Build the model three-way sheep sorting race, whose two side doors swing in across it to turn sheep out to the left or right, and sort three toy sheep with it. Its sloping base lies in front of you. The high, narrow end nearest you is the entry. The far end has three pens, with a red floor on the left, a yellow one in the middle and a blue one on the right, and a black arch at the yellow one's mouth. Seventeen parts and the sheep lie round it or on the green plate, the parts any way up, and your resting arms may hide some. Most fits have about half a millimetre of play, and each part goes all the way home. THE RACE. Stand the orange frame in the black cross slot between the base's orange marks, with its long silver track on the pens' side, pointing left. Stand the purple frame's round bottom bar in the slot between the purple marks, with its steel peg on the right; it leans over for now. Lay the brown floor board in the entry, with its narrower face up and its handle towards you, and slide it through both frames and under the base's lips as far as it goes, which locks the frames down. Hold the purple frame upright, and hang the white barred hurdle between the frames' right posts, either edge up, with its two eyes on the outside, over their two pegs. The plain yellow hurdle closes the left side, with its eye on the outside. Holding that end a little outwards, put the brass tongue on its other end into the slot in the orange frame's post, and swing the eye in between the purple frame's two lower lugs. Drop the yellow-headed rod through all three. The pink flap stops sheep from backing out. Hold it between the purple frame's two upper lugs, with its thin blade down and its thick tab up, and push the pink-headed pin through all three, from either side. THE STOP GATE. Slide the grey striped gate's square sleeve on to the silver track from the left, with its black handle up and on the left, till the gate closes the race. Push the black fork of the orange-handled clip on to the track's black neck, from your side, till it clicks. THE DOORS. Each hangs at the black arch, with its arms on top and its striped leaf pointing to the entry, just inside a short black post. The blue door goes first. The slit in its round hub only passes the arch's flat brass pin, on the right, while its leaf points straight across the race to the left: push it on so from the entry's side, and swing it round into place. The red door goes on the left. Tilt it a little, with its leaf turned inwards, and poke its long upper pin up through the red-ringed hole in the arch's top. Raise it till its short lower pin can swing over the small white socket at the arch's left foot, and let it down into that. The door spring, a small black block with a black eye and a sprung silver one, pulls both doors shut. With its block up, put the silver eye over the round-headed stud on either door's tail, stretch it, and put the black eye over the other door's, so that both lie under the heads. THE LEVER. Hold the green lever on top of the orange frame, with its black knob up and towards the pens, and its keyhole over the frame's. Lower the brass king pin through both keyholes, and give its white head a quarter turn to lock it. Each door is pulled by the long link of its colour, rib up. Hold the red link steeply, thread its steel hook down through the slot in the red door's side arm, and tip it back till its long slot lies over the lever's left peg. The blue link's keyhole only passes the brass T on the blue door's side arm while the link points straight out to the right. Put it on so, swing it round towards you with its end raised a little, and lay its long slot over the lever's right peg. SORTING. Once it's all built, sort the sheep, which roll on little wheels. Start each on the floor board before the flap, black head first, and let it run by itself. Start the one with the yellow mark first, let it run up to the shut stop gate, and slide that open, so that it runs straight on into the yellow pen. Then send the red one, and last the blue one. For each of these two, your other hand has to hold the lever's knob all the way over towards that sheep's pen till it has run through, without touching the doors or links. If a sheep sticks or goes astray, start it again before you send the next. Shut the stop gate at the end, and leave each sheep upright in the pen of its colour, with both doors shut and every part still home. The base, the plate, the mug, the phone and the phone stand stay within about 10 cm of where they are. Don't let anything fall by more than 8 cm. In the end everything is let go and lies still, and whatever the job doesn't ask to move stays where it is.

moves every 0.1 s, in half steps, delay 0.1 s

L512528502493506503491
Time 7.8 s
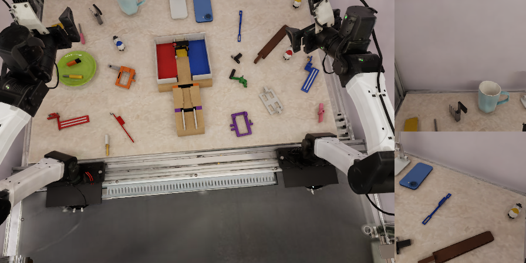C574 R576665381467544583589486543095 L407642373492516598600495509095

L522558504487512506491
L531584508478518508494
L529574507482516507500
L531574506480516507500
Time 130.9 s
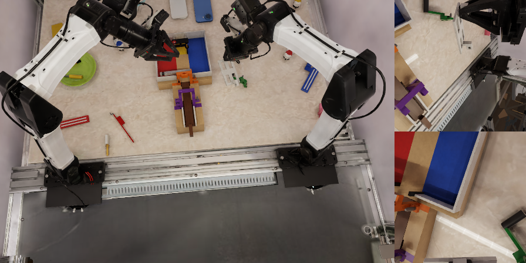C574 R521693369457590511584536540008 L484667355576563488562423487034

R425442500501498527493 L502514513496490509500
R416436501503496529493 L502518509496494509500
R431446499502496525493 L504516509499496508500
R442452495500498522493 L504514509501496506500
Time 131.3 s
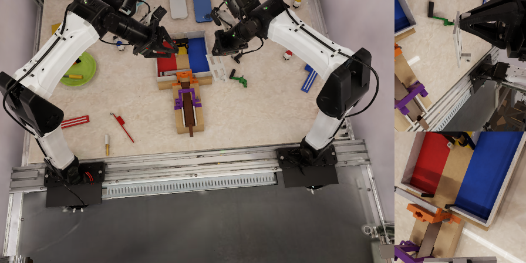C574 R510686370447584511579545542008 L484667356575566491565425491034

R450456495498498520493 L505510507
R450456495500498520493 L504504503
R451456491500496520492 L504502501
R457462490501498518493
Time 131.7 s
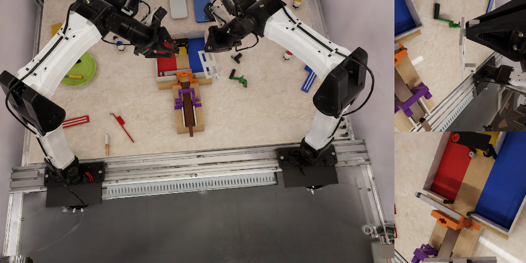C574 R506682370443581510577549542008 L484668357573567492567426492034

R463464493501498516493
R464466495501498516493
R466466498501498516493
R466466498501498516493
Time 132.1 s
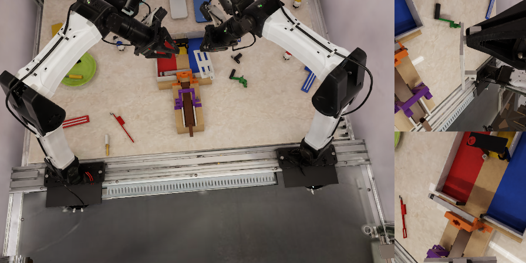C574 R502680369439579509574552542008 L484668357573568492567426492034

R466466496501498514493
R472470497502498513493
R476474496502498513493
R482478497502498511493
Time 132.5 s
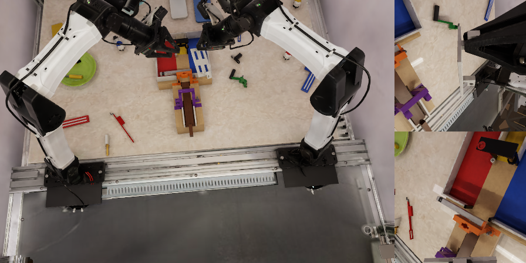C574 R500678369437577509573554542008 L485668357574567492567426491034

R484480497502498511493
R484480497502498509492
R484480497502498509492
R486482497501498508493
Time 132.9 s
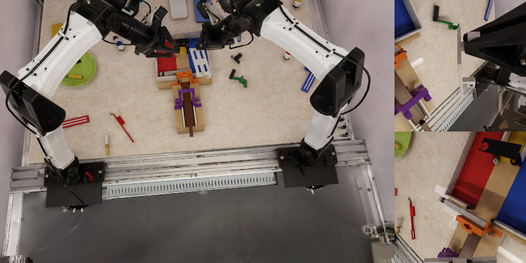C574 R500678369436577508572555542008 L485668357574567492567426491034

R488484498501498506493
R494486499
R498492500
hold
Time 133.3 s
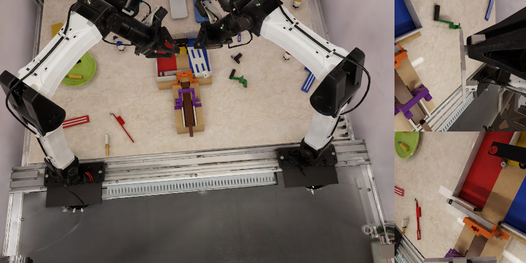C574 R498676369434575508570557543008 L485668357574567492567426491034

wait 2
L520510502
L540522501500498498500
L540524503
L544534504
L539534511
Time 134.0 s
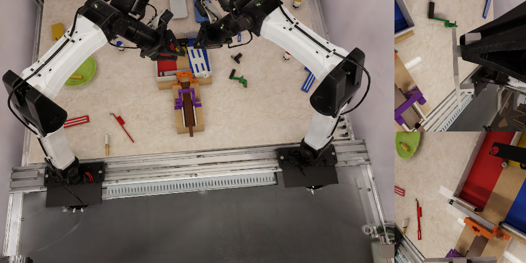C574 R498676369434574508570557543008 L490671355574566490566425491034

L528526515502494500500
L528526511
L524524511
L521522510
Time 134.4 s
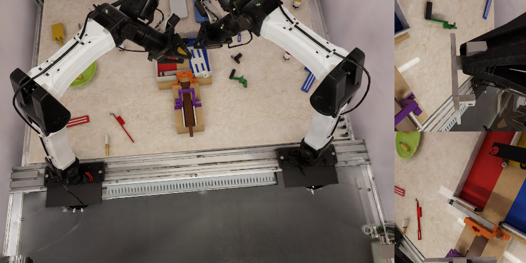C574 R498676369434574508570557543008 L493673355575566491565425491034

L521524510
L517522509
L517522509
L513518508
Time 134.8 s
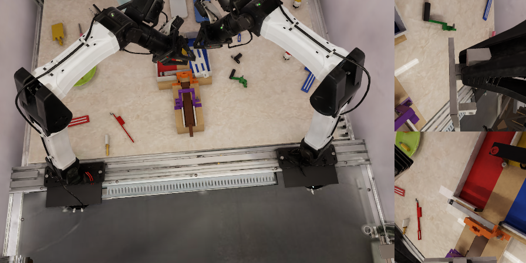C574 R498676369434574508570557543008 L496676355575566491565425491034

L513518508499496504500
L511520508
L511520508
L509514508
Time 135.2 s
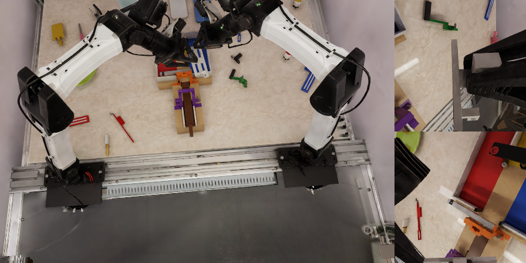C574 R498676369434574508570557543008 L497678355574566491566425492034

L505510507
L502508509
L501510508
L501506508
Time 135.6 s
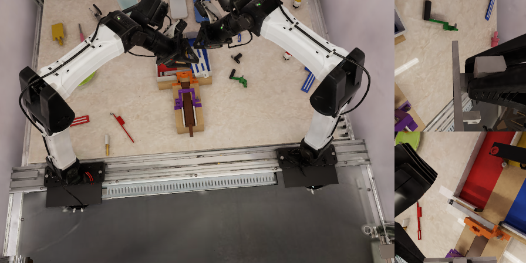C574 R498676369434574508570557543008 L498678355574566491566425492034

L501506508
L501506506
L501506506
L501504504
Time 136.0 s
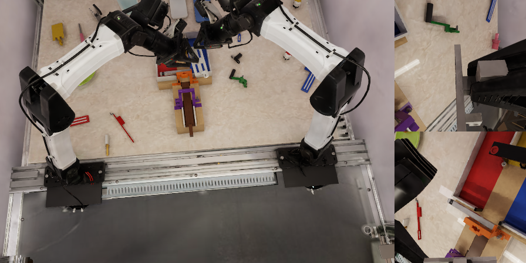C574 R498676369434575508570557543008 L498679356574567492567426493034

hold
hold
L502496500
L500496500
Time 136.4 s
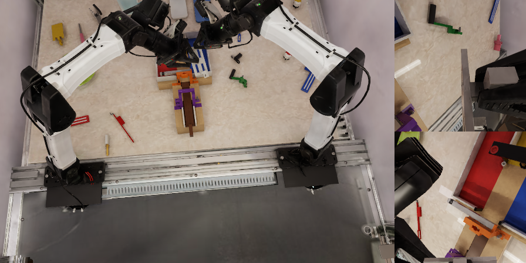C574 R498676369434575508570557543008 L498680356573567492567426493034

L502496500
L502496500
L502496498
L502496500
L502496500
L500496500
L500496500
L500496500500502498465
L500496500500502498465
L500496500500502500480
hold
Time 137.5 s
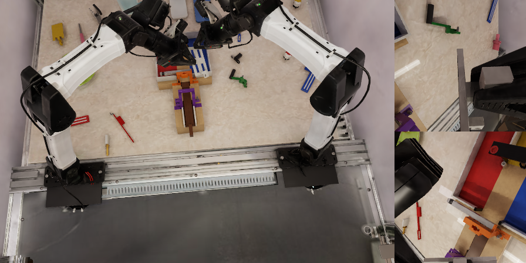C574 R498676369434575508570557543009 L499679356574567492566426492003

hold
hold
hold
hold
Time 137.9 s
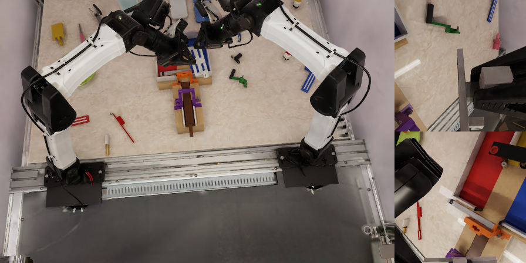C574 R498675369434575508570557543009 L499679356574567492567426492003

hold
hold
R500502500500500500514
R500502500500500500512
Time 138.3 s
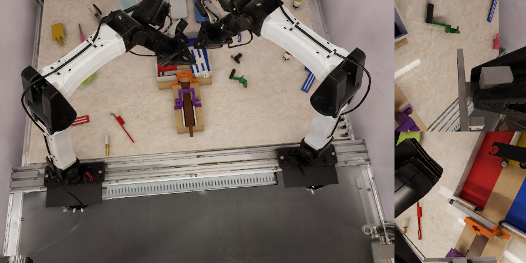C574 R498675369434575508570557543009 L499679356574567492567426492003

R500502500500500500511
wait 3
R521486496498502498500
R540472491494502497500
R554456492490510498500
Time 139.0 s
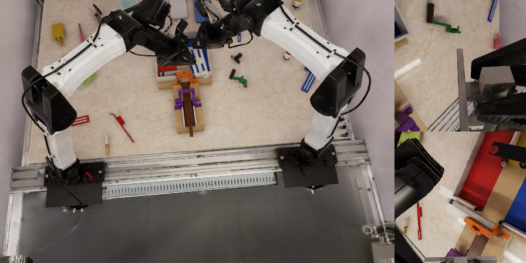C574 R499675368434575508570557542020 L499679356573567492567426492003

R560442495487516502500
R555442502481528505500
R546448502473536505500
R538460501466542506500 L515502517516504493497
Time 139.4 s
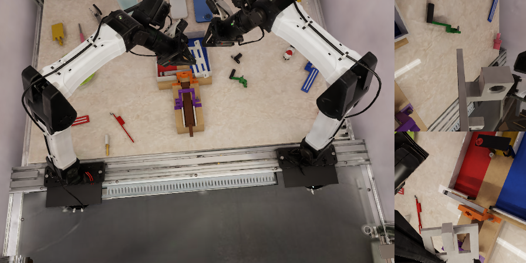C574 R506671368436576509574558534020 L499679356573567492567426492004

R535468500462544507500 L532504536531508487497
R535472500462546507500 L542510548546514482497
R535470500462548507500 L545520553556516482497
R533468500462548507500 L544526549562518483497
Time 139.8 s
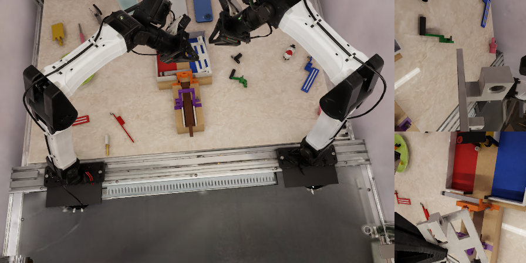C574 R512669368438578509578562508020 L502679360577564497562424480004

R531470498462548507500 L544522547564518481497
R533470500462550507520 L547512545569518480497
R533470500462550509520 L547508545571516479497
R533468498464550510514 L545506543571516480497
